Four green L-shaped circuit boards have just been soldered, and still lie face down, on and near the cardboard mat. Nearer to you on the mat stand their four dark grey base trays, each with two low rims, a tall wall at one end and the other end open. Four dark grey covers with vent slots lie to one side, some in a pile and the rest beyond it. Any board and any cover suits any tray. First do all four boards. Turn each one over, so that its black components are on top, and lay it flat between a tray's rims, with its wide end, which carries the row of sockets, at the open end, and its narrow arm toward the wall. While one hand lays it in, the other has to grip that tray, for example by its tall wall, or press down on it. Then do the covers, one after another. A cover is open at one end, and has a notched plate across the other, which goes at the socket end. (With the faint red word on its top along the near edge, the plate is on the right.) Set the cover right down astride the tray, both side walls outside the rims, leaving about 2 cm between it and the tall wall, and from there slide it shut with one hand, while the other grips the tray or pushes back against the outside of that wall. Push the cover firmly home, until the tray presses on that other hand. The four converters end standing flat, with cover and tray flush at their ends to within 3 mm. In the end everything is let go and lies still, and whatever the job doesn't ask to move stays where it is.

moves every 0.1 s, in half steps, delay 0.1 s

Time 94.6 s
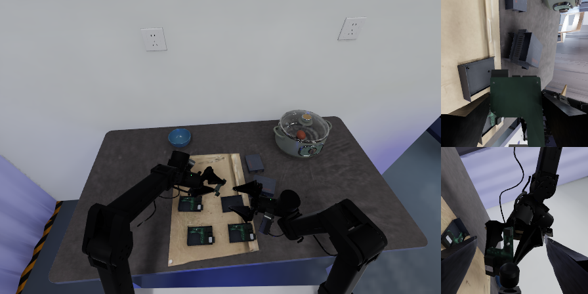C548 R513661336402491520515407532085 L499671354582556508555417512061

L497450446481498462490
L496452452484498465490
L498460465489500473490
L498464472493500478490
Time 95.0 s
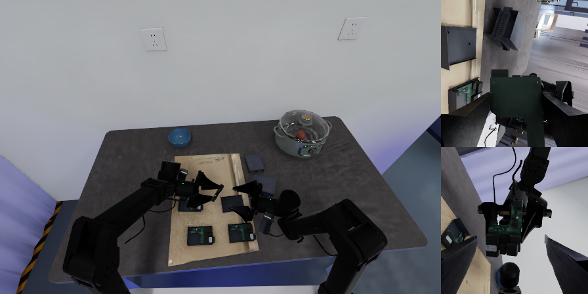C548 R513661336402491520515407532085 L497665345592540504538411524061

L498470475494500480490
L499472477495500482490
L499472481497500485490
L499474484498500489490
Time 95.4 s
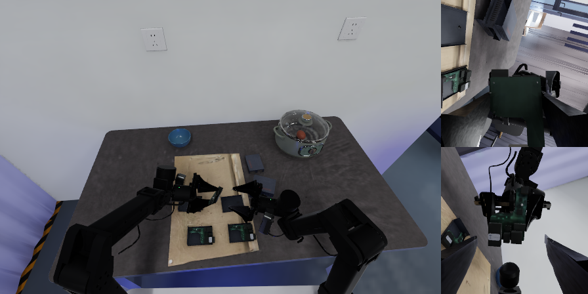C548 R513661336402491520515407532085 L496663341595532504530409530061

L498478487499502491490
L498480487499502491490
L497480485499500488490
L499478484500500490490
